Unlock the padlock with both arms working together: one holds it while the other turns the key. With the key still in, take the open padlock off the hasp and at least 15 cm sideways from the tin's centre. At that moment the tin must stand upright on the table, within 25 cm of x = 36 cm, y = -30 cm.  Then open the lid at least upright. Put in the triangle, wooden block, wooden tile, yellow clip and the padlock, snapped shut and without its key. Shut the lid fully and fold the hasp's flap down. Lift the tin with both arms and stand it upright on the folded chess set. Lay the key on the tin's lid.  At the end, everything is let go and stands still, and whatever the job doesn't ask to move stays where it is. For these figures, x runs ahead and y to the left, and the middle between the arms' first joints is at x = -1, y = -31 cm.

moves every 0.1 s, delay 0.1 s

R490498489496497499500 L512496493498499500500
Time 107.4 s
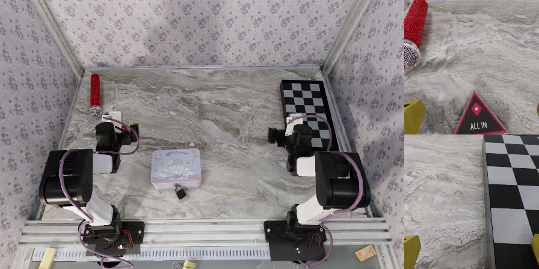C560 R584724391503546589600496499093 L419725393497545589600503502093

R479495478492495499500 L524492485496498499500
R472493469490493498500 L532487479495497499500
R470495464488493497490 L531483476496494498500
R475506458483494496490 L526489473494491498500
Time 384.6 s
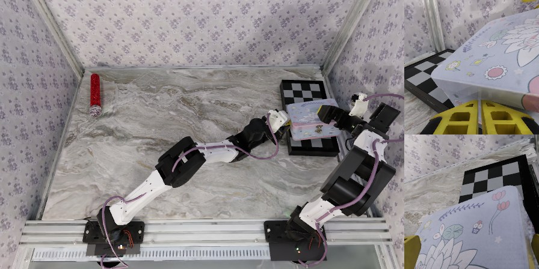C560 R619698392473544586591541508093 L583713391586506550550502413000

R484534491493497509500 L506506491501504498500
R483534491493497509500 L506509492501504499500
R482533490493497509500 L506512492500504500500
R482533490493497509500 L506515493500504500500
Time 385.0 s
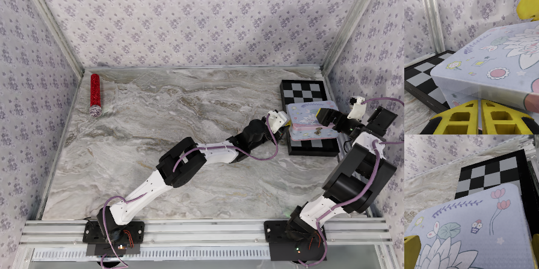C560 R619702392473544585591541507093 L583714391586504550550502413000

R482531490493497509500 L505518493499504501500
R481530490493497509500 L505520493499504502500
R480527491493496509500 L505520492498504502500
R480525491493496509500 L505522493498504503500
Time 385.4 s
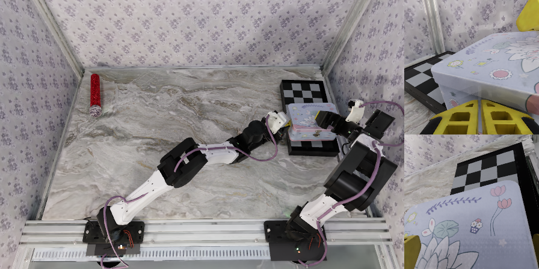C560 R620706392474545585591542506093 L583715391586502550550502414000

R480524491494496509500 L504524493498504504500
R480523490494496509500 L504525493498504504500
R479523490494496509500 L504527493497504504500
R479523490494496509500 L504529493497504505500
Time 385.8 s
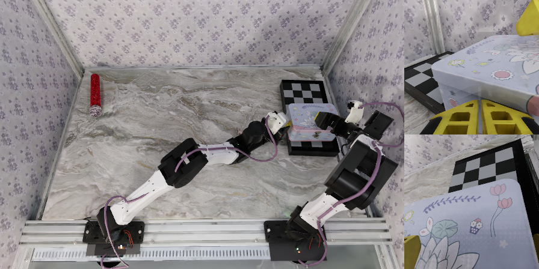C560 R620708392474545585591542506093 L583715391586501550550502414000

R479522490494496509500 L503529493497504505500
R479521490493496509500 L503528493497504505500
R479520490493496509500 L503527493497504505500
R479520491494496509500 L503526493497504505500
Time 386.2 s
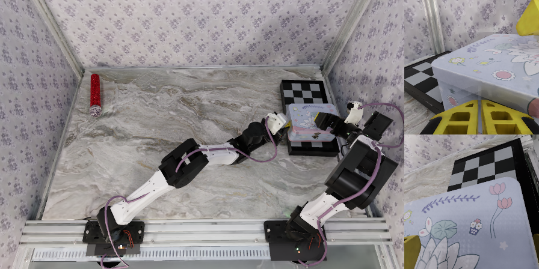C560 R620709392474545585591541506093 L583716392586500550550502414000

R479520491494496509500 L503525493497504505500
R479520490494496509500 L503525493497504505500
R479520490494496509500 L503525493497504505500
R479520491494496509500 L503525493497504506500
R479520491493496509500 L503525493497504506500
R479520491493496509500 L503525493497504506500
R479519491493496509500 L503525493497504506500
R485517492494499508500 L501520495498503504500
R492515494495503508500 L499515497499501502500
R498513496496506507500 L496512496
R504511497497509505500 L493510496499500501500
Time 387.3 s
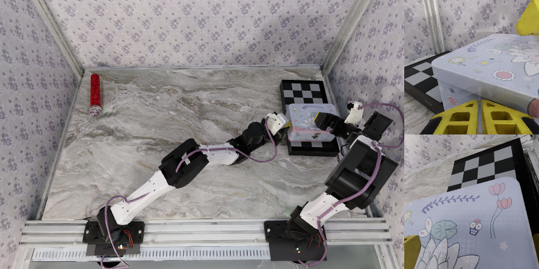C560 R620709392474545585590542505093 L583716392586500550550502414000

R509509499497511503500 L489510494
R515507500497513501500 L486510493
R515507499497512500500 L486509497
R519507499498513498500 L484500501
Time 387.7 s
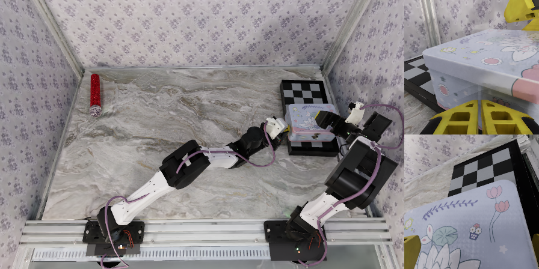C560 R621708392475543587588547502093 L583720388587500549549502413000

R522507499497514496500 L483490503
R524507499497515495500 L483489503
R522508498497514496500 L485489504
R522508498497514496500 L485492504
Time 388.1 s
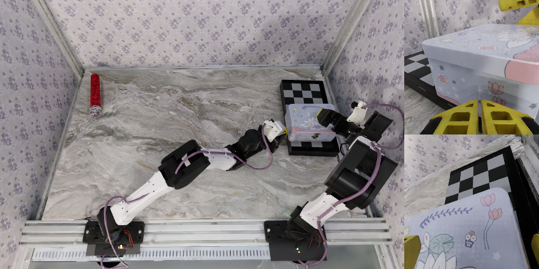C560 R623707393479542588588547498093 L581721387587500549549502413000

R522507498497514495500 L483496503
R523508497497514495500 L482497502
R521508497497513496500 L484496503
R520508496497512496500 L486494505
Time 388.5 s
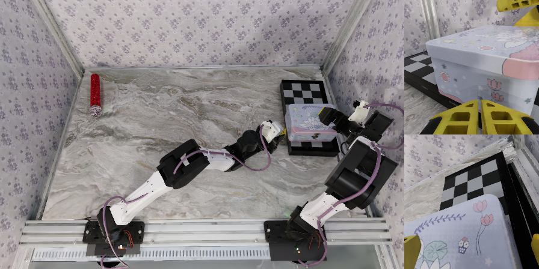C560 R625707394484542589589546495093 L579720385587500549549502413000

R520508496497512496500 L488494506
R519508496497512496500 L489496506
R518508496497511496500 L489497506
R517509495497511496500 L489498506
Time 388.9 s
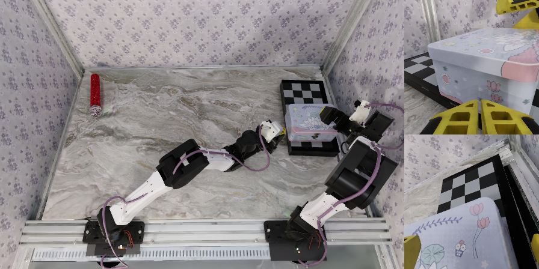C560 R626706394486542590589545493093 L579720385587499549549502413000

R516509495497510496500 L489497506
R516509495497510496500 L489498506
R516509495497510497500 L489498506
R516509495497510497500 L489497506
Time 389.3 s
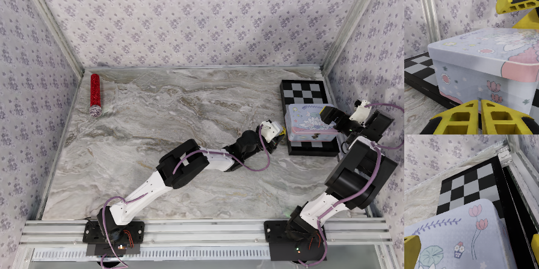C560 R626706394486542590589545493093 L579720385587499549549502413000

R515510495497510497500 L489498506
R515510495497510497500 L489498506
R515510494497510497500 L489497506
R515511494496510497500 L489498506
R515511494496510497500 L489498506
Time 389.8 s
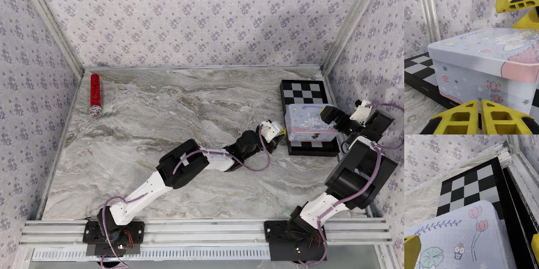C560 R626706394486541590589545493093 L579720385587499549549502413000

R515511494496510497500 L489498506
R515511494496509497500 L489498506
R515511494496509497500 L489498506
R514510494496509497500 L490497507
R514511494496509497500 L493498505
R514511494496509497500 L496503504
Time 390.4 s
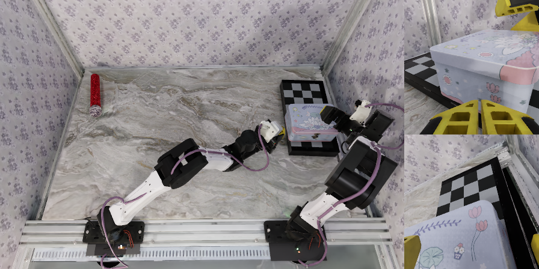C560 R626706394487541590589545493093 L578718385587499549549502413000

R514511494496509497500 L496508504
R514511494496509497500 L496509505
R514511494496509497500 L496509505
R513509495497509497500 L496509505
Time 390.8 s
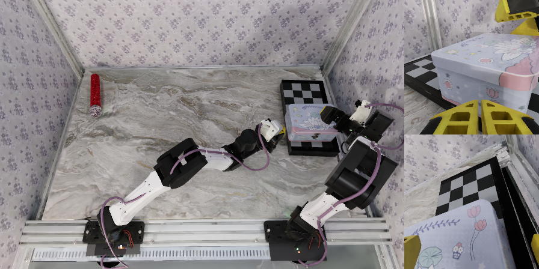C560 R627706394487542590589545492093 L578717385587498549549502413000

R511506497497507497500 L496509505
R509502498499505497500 L496509504
R508500499500504498500 L496509504
R507499499500504498500 L497508504
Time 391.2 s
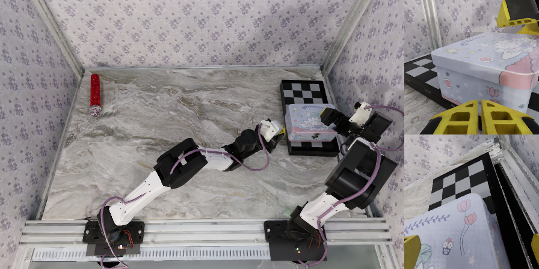C560 R628709393491544589589544487093 L578717385587499549549502413000

R507499499500504498500 L497506505
R507500499499504498500 L497506505
R506500499499503498500 L497506505
R506500499500503498500 L497506505
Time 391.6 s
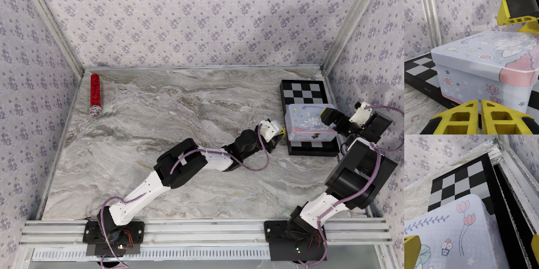C560 R628709393492544589589544487093 L577717385587499549549502413000

R506499499500503498500 L497506505
R506488497500503498500 L485499501499498502500
R505477494499503498500 L472491498499497502500
R505470493499503498500 L467482496499497501500
R503463492499502498500 L465470499501496498500
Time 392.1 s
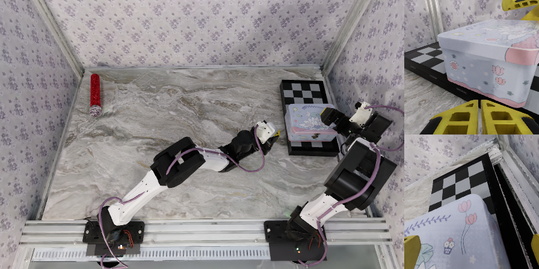C560 R628708393492544589589544487093 L573720384587505550550502413000

R502463492498502498500 L463467502501495497500
R500469491497502498500 L462474504501494497500
R492477491494500497500 L460481506500493498507
R484483492493499496500 L458485508500492499507
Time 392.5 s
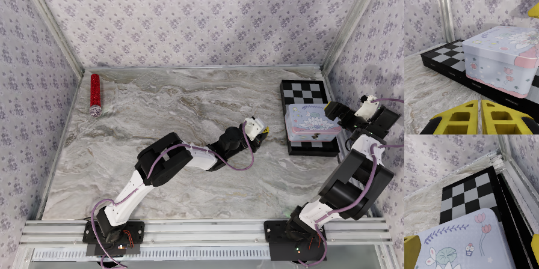C560 R627696392492543590590543487093 L559713383585508553553501415001

R479485493491498495500 L456486508499492500505
R470489496490496494495 L456484509499491499509
R466493497489495492495 L456483509499491499509
R464497496488495491500 L455486509499490500506
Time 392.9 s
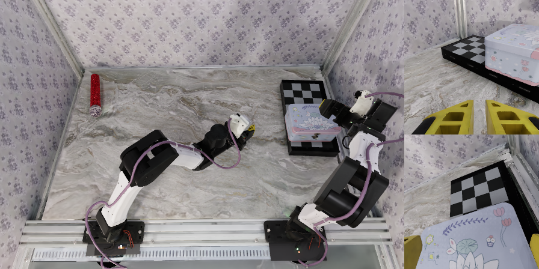C560 R620693391490548587591540488091 L547710384581511557557500418007

R478498495490498493500 L469492507499492500500
R478498495490498492494 L468494507499492501510
R474498496489498491494 L465498506498491502509
R465498496488496489492 L456499506497490504505
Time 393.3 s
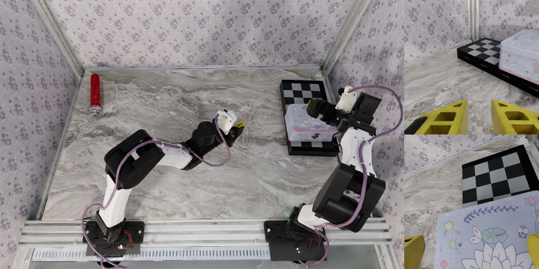C560 R607694392486557581593535492084 L534705385578511562562499422019

R461496496488495489488 L453496507497489504510
R464497495488496488488 L453495506496489504510
R467498495488497488492 L453498505496489504506
R467501494487497489488 L453501503495489505510
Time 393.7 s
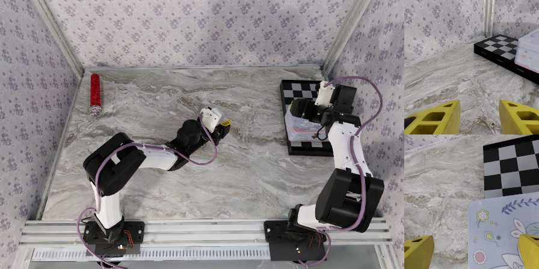C560 R591695393482566573596527499069 L520701386572514568568499427030

R468503495487497489488 L453504503495489505510
R468507495486498489494 L453504502494490506505
R469515496485499490491 L453504501494490506509
R470520496484499490492 L453504500494490506509
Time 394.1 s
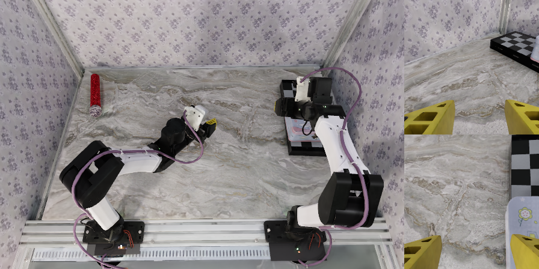C560 R575694394481573565598518508055 L505698385566518573575498433041

R473522496485500490500 L455506498494490506505
R475524497486500490500 L455507497493490506500
R475526497487500490500 L455508496493491507500
R476528498488500489500 L454508495493491507500
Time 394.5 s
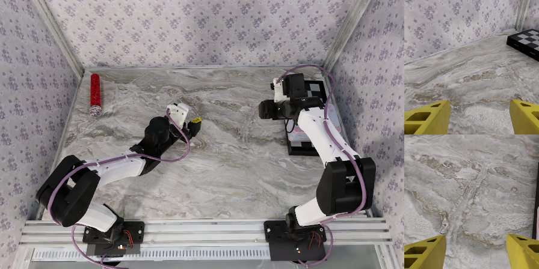C560 R561701394482582554598513513049 L490694384558522578580498441048

R477530499489500489500 L455509494492491507500
R479531499490500490500 L456510492492492508500
R480531500490500490500 L457511492491492508500
R483531502491500491500 L463513491492494508500
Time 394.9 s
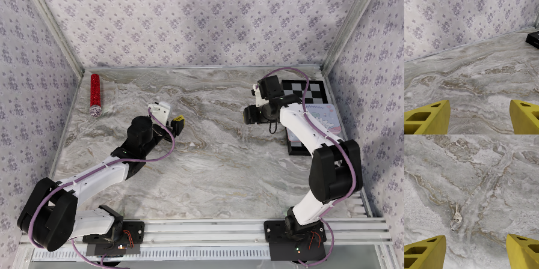C560 R551710394484587546598509518049 L477691383550525583586498449048

R486529503493500491500 L472515492492496508500
R491526503495501492500 L480517492492498508500
R494520504497501493500 L485517494493499507500
R497516507499502494500 L489514495494500506500
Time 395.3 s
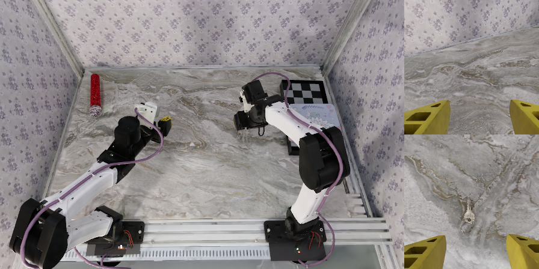C560 R543721393487592536598505521049 L464690381542530586590498457048

R498513509500502495500 L492512497495501505500
R500512510501502495500 L494511497496501505500
R500510509501502496500 L496510498497501505500
R501509508501502496500 L497508498498501504500
